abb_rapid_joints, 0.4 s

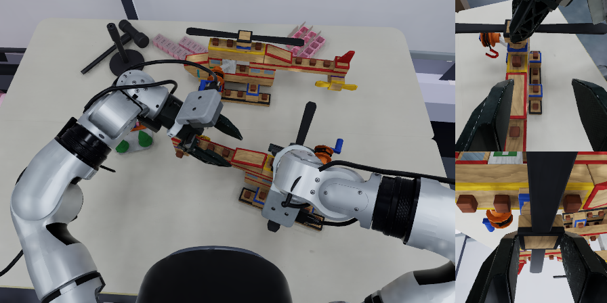R joints -138 -68 112 -35 1 9 71, 274 -117 203, 46 -17 -87, 34 94 -1, 31. L joints -95 51 -69 21 -62 14 -78, 281 -8 234, -30 -81 -50, -94 34 0, 49. Camera 63 -5 700, 42 1 -91, 1 -100 0
T_ROB_R: MoveAbsJ [-137.9,-68.4,112.0,-35.2,1.4,8.8,70.6], vmax, fine, tool0;
T_ROB_R: g_MoveTo 31.2;
T_ROB_L: MoveAbsJ [-94.7,51.3,-68.8,20.9,-62.3,14.2,-77.9], vmax, fine, tool0;
T_ROB_L: g_MoveTo 48.8;

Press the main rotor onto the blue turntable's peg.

T_ROB_R: MoveAbsJ [-137.4,-68.1,112.2,-35.7,1.6,10.2,70.4], vmax, fine, tool0;
T_ROB_R: g_MoveTo 0.0;
T_ROB_L: g_MoveTo 49.1;
